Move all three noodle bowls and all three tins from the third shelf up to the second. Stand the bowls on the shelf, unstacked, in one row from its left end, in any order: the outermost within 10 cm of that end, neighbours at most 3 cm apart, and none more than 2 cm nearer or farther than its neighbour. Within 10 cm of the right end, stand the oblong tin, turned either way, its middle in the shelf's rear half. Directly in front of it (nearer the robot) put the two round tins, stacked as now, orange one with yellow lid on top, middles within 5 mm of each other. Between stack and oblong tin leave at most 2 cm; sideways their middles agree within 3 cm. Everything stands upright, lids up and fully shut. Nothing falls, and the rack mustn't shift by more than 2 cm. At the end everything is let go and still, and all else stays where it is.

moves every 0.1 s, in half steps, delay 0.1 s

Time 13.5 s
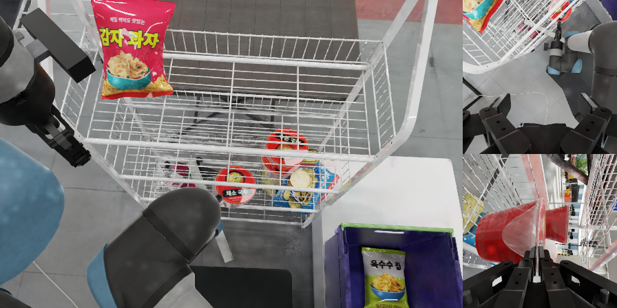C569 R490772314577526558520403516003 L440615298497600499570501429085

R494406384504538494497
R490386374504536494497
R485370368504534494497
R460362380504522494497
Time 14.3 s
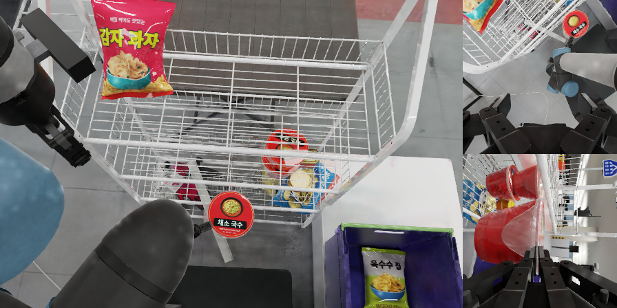C569 R483746288589521541519402509003 L440615298497600499570501429085

R372328509500480500497
R374334540500476500497
R377346563499474503497
R378374592497470503497
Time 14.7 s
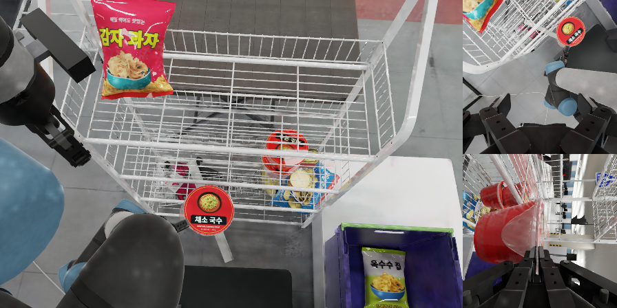C569 R468727288585520548518402510003 L440615298497600499570501429085

R376400615498466505497
R372434638496460506497
R367460657496456506497
R375480656496456506497
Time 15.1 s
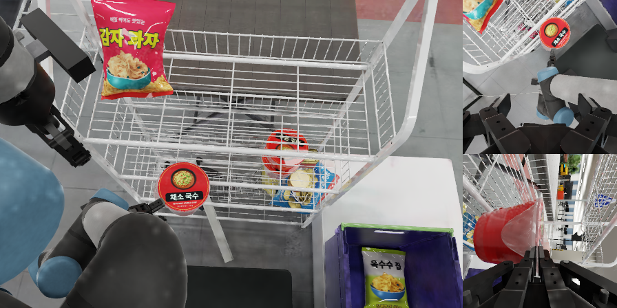C569 R453715301577523559518403514003 L440615298497600499570501429085

R384490650496458506497
R403494630497462503497
R418494611497466503497
R442504592498474501497
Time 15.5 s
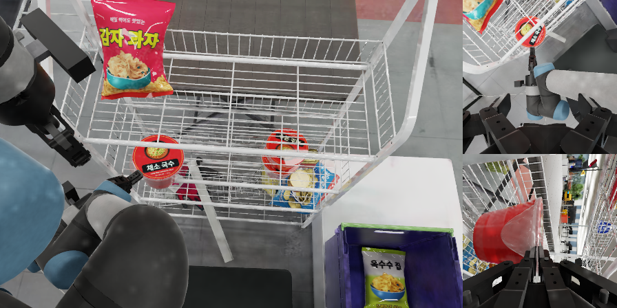C569 R438713318565527572518404519003 L440615298497600499570501429085

R460516578498480501497
R480532553499486498497
R494546533499492498497
R497546514
